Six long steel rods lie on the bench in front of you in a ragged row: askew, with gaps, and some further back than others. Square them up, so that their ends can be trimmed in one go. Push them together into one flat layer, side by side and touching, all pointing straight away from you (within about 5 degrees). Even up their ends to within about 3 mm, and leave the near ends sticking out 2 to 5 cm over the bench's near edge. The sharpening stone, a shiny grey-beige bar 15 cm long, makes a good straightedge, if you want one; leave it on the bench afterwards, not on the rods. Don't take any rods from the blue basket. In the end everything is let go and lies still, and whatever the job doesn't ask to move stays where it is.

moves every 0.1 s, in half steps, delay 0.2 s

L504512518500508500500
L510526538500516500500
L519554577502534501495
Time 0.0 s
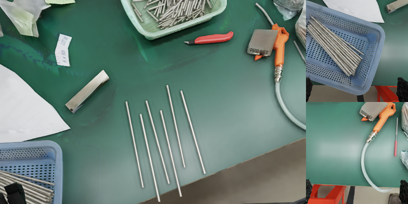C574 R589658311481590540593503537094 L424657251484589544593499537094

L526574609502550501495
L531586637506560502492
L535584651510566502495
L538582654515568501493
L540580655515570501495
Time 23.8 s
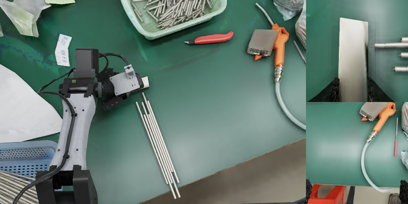C574 R589658311481590540593503537094 L480725328546583532534517408032

L523510430483502494490
L527510427481502495490
L530510424479502494490
L532510422479502494490
L535510421479504494490
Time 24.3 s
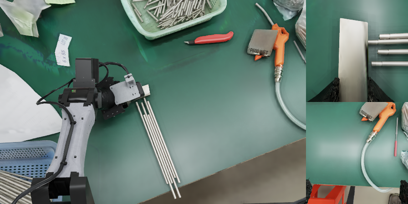C574 R589658311481590540593503537094 L480726321547583531535515408031

L536510417479504494490
L540512412477506494490
L542514409475506493490
L542516407474508495490
L542516409475508493490
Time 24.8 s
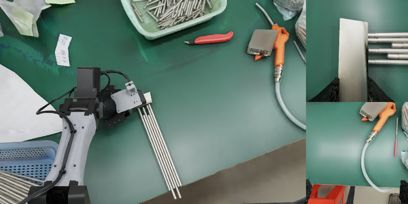C574 R589658311481590540593503537094 L482725314547583530537512408031

L542514409475508493490
L535514421477508494490
L531512432478508496490
L523512453478508496490
L518512468478508496490
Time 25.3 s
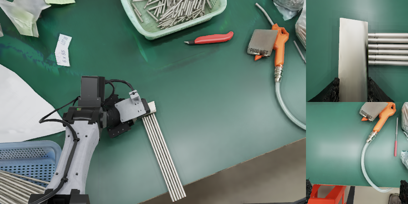C574 R589658311481590540593503537094 L484725309548583527538509408031

L512508485480508497490
L506510500481508495490
L504518499484508496490
L500522500486506497490
L499520497486506497490
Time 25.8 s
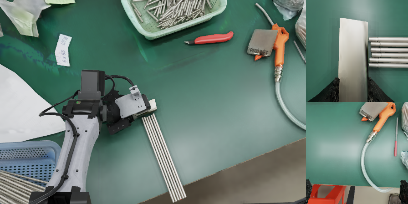C574 R589658311481590540593503537094 L485723312549584524536506407031

L499518504488506498490
L497516503489506496490
L494518498489506496490
L493520495489504496490
L491520495488504498490
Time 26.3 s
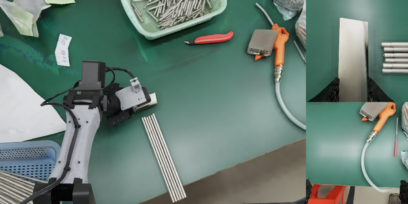C574 R589658311481590540593503537094 L485723316550584523535505406031

L491520497488504498490
L492518497490504498490
L493520491491504497490
L495522485489504496490
L495522483489502496490
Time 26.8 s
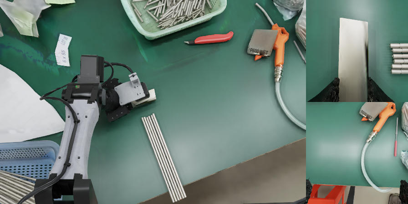C574 R589658311481590540593503537094 L484722318550584522535504406031

L495522485489502496490
L497522484491502497490
L497522484491502497490
L497520486492502499490
L498514489492502499490
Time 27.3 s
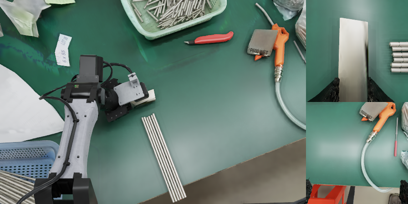C574 R589658311481590540593503537094 L484723318550584521535502406031

L501508492
hold
L502494501
L501496503
L501496503
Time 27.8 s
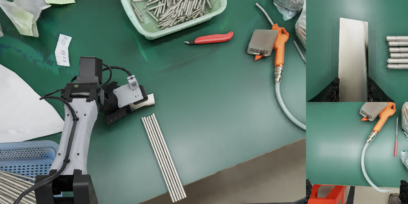C574 R589658311481590540593503537094 L483726316551584517534498406031

L501496503
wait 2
L499498502502500501525
L500498500502500501525
L500498500502500501522
hold
